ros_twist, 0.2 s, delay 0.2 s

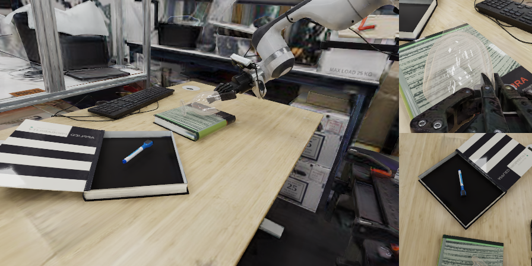R 664 -305 79, 63 63 -46, 71 -71 0, 8. Camera 325 552 359, 36 -83 -42, -89 -44 10

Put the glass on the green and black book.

twist: {linear: {x: 0.000, y: 0.000, z: 0.000}, angular: {x: 0.00, y: 0.00, z: 0.00}}
gripper: {position: 0.026}
